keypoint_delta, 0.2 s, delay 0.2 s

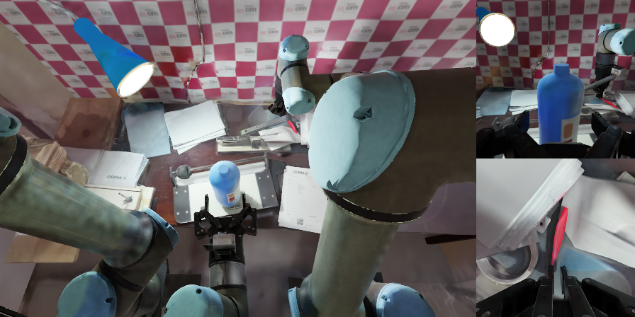R 146 726 546, 4 100 9, -79 8 -61, 12. L -49 578 172, -6 26 96, 100 0 6, 88. Camera 748, -3 90 44, 100 3 0

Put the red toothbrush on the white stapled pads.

R505488499501501498492500493 L500500500
